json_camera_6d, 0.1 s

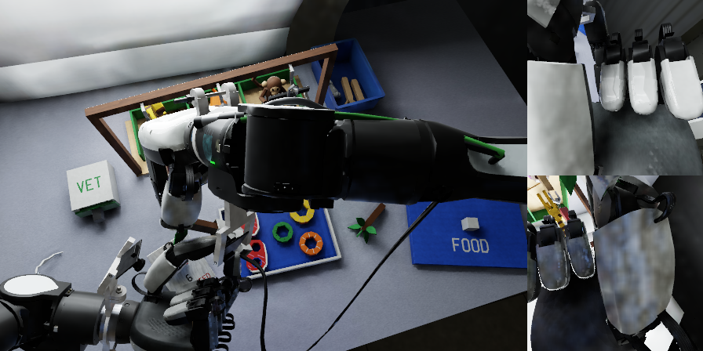R -113 52 441, -48 76 44, 35 63 -70, 0, tips 24 85 76, 27 62 81, 23 74 8, 41 72 -2, 58 70 -13. L -49 89 445, 57 -76 31, 80 60 2, 13, tips 35 -91 68, 36 -56 75, 15 -76 6, 30 -74 -6, 46 -72 -18. Camera 636, 0 -37 -93
{"right": {"position": [-0.113, 0.052, 0.441], "rotation": [0.803, 0.184, 0.567, 0.347, 0.629, -0.696], "gripper": 0.000, "thumb": [0.024, 0.085, 0.076], "index": [0.027, 0.062, 0.081], "middle": [0.023, 0.074, 0.008], "ring": [0.041, 0.072, -0.002], "little": [0.058, 0.070, -0.013]}, "left": {"position": [-0.049, 0.089, 0.445], "rotation": [0.201, -0.239, -0.950, 0.797, 0.603, 0.017], "gripper": 0.013, "thumb": [0.035, -0.091, 0.068], "index": [0.036, -0.056, 0.075], "middle": [0.015, -0.076, 0.006], "ring": [0.030, -0.074, -0.006], "little": [0.046, -0.072, -0.018]}}

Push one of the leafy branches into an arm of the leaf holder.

{"right": {"position": [-0.100, 0.024, 0.422], "rotation": [0.793, 0.183, 0.581, 0.360, 0.629, -0.689], "gripper": 0.000, "thumb": [0.024, 0.085, 0.076], "index": [0.027, 0.062, 0.081], "middle": [0.023, 0.074, 0.008], "ring": [0.041, 0.072, -0.002], "little": [0.058, 0.070, -0.013]}, "left": {"position": [-0.047, 0.091, 0.445], "rotation": [0.202, -0.240, -0.950, 0.795, 0.607, 0.016], "gripper": 0.000, "thumb": [0.035, -0.091, 0.067], "index": [0.036, -0.055, 0.075], "middle": [0.015, -0.076, 0.006], "ring": [0.030, -0.074, -0.006], "little": [0.046, -0.072, -0.018]}}
